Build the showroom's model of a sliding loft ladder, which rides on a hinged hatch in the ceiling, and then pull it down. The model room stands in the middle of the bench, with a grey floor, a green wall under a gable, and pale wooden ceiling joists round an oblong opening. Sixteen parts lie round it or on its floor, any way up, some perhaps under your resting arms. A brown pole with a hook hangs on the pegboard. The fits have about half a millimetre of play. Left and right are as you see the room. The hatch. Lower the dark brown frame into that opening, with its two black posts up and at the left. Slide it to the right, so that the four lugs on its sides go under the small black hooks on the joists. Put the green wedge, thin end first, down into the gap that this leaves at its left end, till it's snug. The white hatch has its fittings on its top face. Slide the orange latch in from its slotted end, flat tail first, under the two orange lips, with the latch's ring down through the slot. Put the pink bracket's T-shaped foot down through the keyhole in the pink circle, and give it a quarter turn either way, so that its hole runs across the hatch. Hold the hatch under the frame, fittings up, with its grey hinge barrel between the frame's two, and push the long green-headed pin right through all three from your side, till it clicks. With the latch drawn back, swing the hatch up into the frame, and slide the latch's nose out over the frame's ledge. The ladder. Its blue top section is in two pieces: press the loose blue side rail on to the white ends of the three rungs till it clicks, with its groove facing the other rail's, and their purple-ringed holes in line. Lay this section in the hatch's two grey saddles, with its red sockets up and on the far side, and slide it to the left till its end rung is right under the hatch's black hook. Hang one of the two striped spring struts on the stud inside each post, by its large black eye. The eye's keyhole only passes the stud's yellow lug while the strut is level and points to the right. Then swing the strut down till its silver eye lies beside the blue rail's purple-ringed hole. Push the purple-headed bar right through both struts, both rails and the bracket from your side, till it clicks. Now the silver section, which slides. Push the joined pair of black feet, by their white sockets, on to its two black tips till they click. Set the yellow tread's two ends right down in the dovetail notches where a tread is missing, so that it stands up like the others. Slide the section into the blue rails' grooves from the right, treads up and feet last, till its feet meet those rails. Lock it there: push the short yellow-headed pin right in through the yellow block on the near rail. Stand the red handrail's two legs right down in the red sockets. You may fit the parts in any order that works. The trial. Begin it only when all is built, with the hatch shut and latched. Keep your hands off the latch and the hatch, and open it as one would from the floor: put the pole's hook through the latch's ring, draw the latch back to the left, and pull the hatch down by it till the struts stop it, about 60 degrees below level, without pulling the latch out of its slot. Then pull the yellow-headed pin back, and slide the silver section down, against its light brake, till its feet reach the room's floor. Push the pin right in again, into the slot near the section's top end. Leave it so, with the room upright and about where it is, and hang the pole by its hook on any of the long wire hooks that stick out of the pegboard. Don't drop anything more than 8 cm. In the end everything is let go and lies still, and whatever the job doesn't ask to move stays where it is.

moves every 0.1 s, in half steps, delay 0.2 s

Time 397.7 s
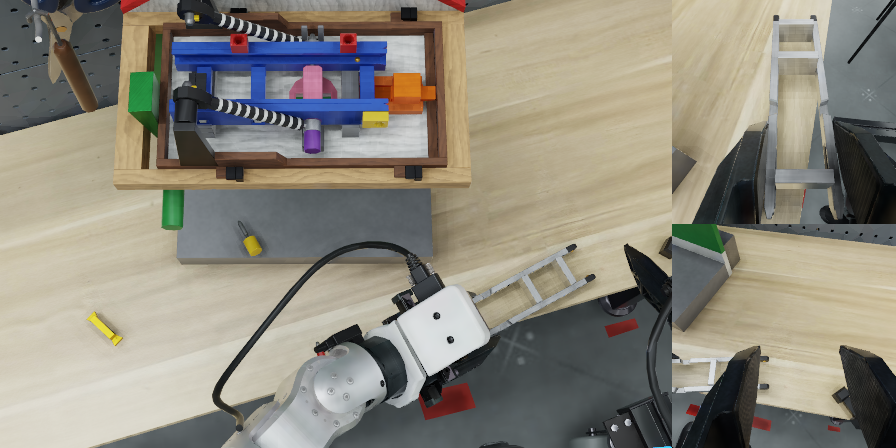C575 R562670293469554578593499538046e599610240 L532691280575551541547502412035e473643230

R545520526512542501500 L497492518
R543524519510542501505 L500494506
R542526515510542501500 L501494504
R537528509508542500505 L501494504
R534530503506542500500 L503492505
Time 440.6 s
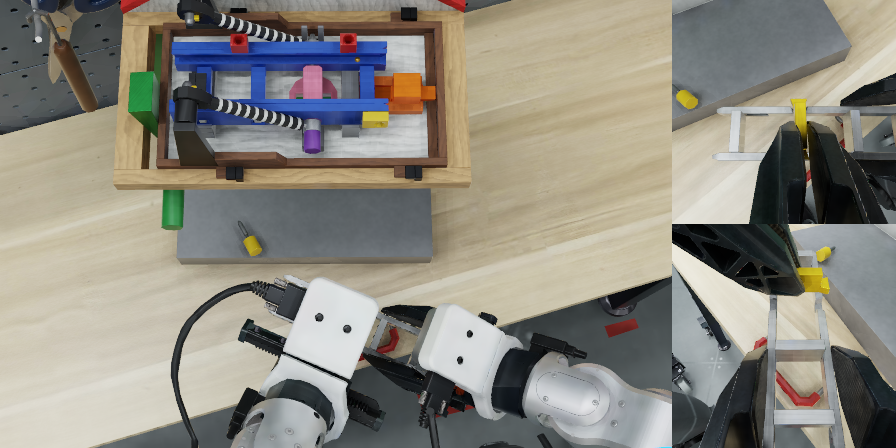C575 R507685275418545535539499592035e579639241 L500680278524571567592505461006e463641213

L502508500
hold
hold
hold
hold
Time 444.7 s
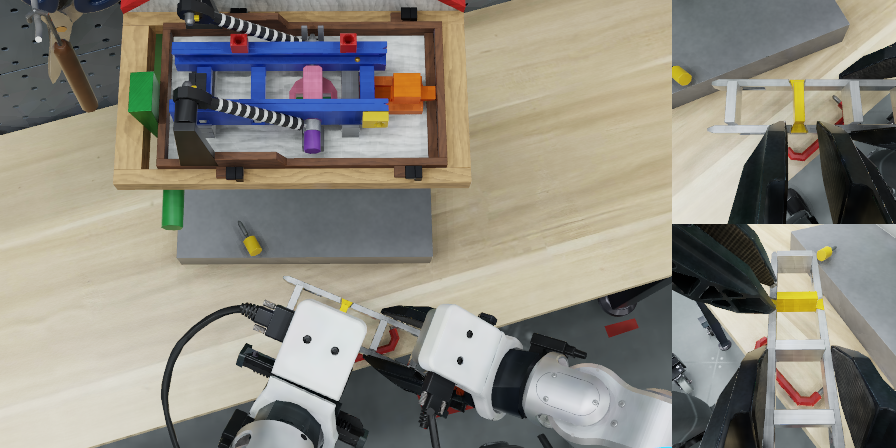C575 R507685275418546535539499592035e579639241 L499681274525572565592503461017e461640209

L452496494500480485500
L449492499503480486515
L436494492502478490515
L425494485502476490508
R516476500500496502490 L428486490506480493511
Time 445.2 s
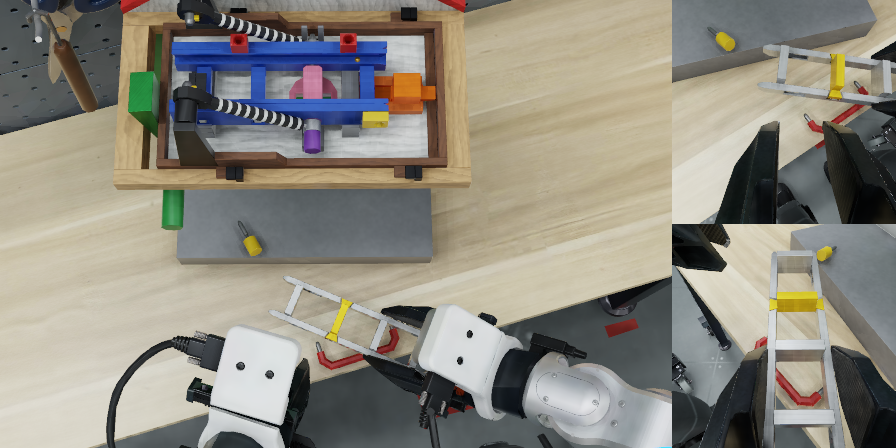C575 R507685275418546535539499592035e580638241 L486680268521571567597494475031e457634200

R535450501499490506490 L426480489509484496511
R545432501496486509490 L425480487509484498506
R526446503496490509490 L446482494509488498500
R517440506499490510490 L448478495508492500500
R517432513504488509490 L441474487507494504500
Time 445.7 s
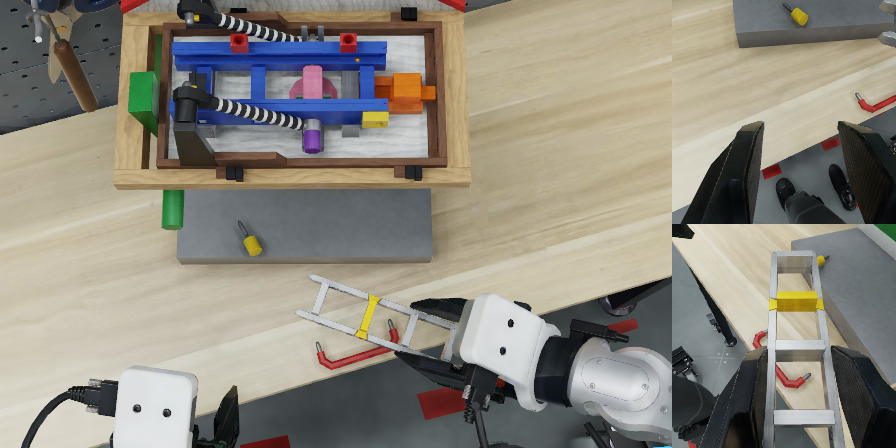C575 R514677275415544528532501595035e586632242 L472677264515568572599492487041e455626191

R527422517506486508490 L431470480509492506500
R515438514504490507490 L449474491509494504500
R527424517504490507490 L439458487513498507500
R542402523505486505490 L423440476513504514500
R545394524502482507490 L436452484512502511500
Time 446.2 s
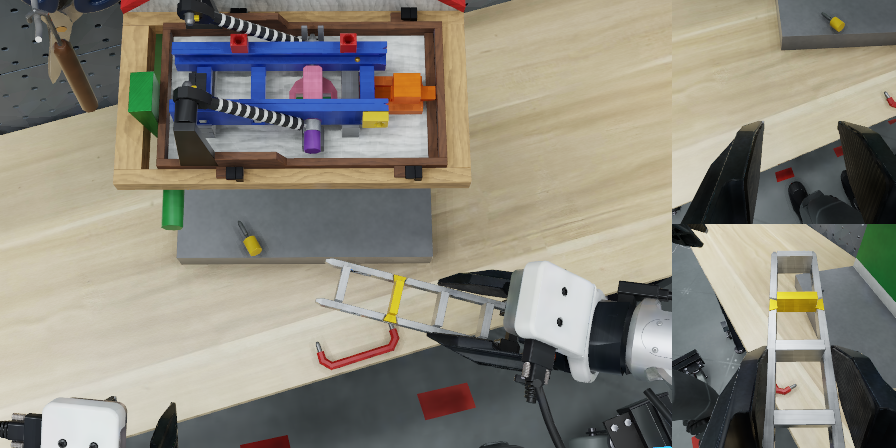C575 R518664277410540520522500598035e593621245 L462672261512565575599495489041e454619186

R532400519499482510490 L464468503511500507500
R529408516498484510490 L485486509507498504500
R523434516499490506490 L489496501
R519434523499490504490 L490498499
R523430531500486502490 L490500499
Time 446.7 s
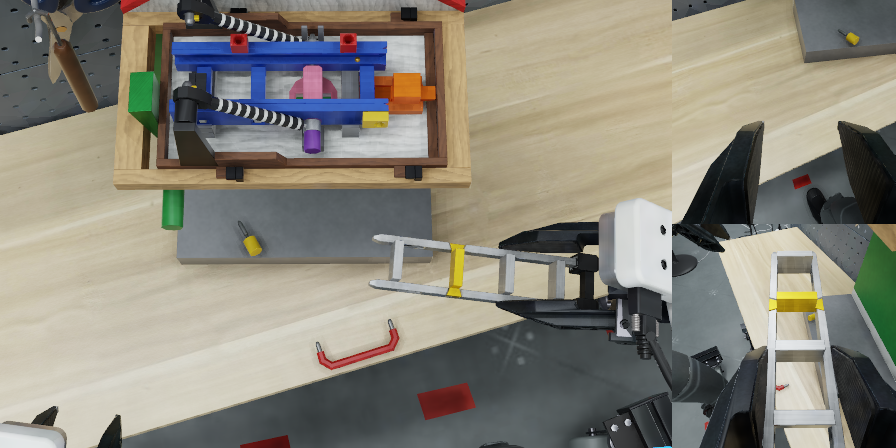C575 R527645279408538507508501600035e598605248 L455666259510562578599500487041e453613183

R531420541500484500490 L492500498
R522438536501490502490 L494500499
R520452552505498497490
R523460570506500493490
R528456585507502489490
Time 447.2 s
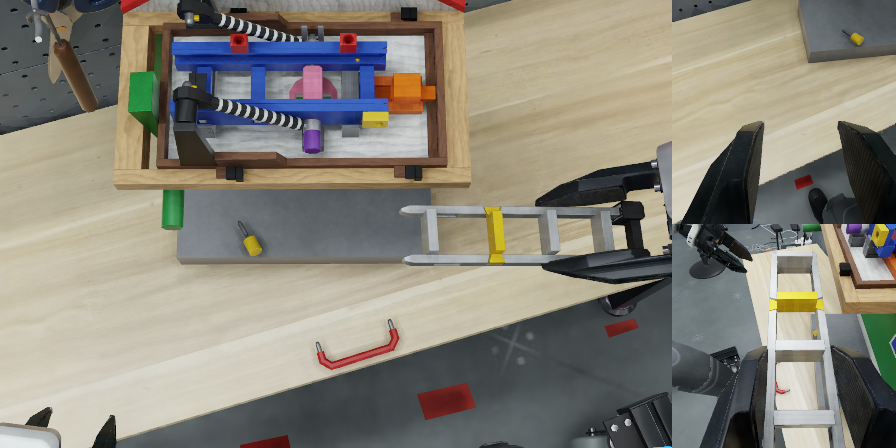C575 R530634283407537495496504600035e597598250 L454666259509561578599500488041e453613183

R526474567504506491490
R521488563502510486490
R513492563501510488490
R508486566503510488490
R514494559501512488490
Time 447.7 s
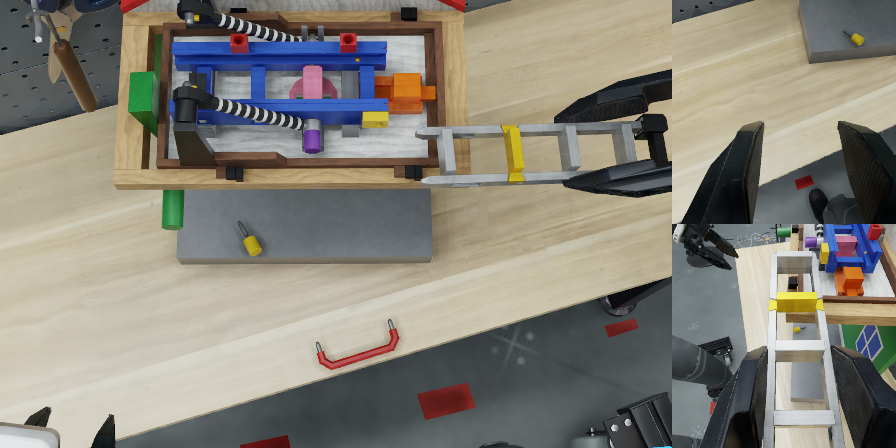C575 R532628295409542494494501600035e595601256 L454666259509561578599501488041e453613183

R514492549502512490490
R511490544502510492490
R511488536503508495490
R506492526502508499490
R502496517504508501490
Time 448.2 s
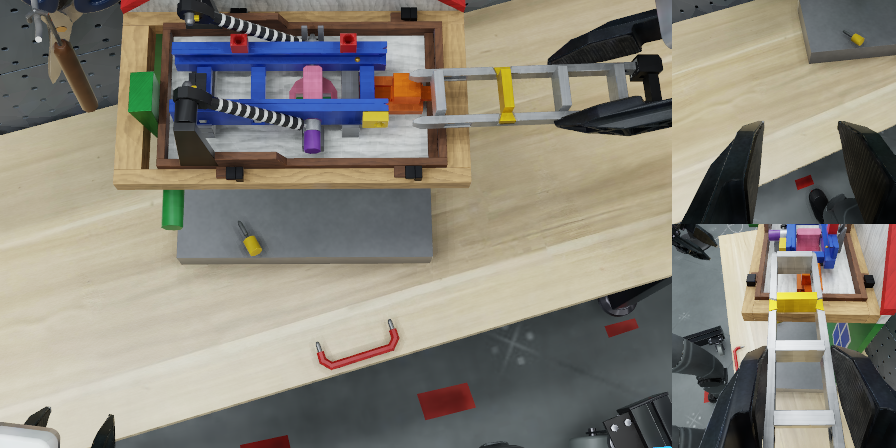C575 R532628304413549496496501600035e591603262 L454666259509561578599501488041e453613183

R496496516504506501490
R495496513504506501490
R495496513504506501490
R498490514506506501490
R503490513504504501490
